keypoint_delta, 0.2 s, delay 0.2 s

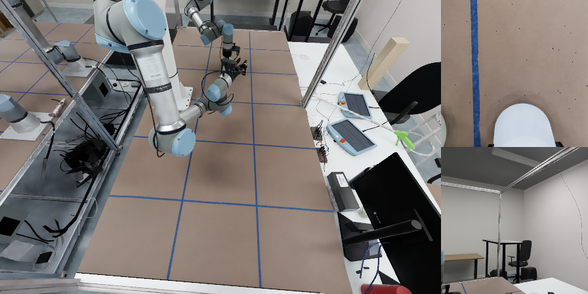R 134 609 1027, 54 -9 84, 84 -1 -54, 39. L 64 925 1452, 1 100 0, -7 0 -100, 64. Camera 998, 1 82 57, 100 -1 0

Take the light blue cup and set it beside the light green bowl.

R500500500496500502504500498 L501510500500499540495499460
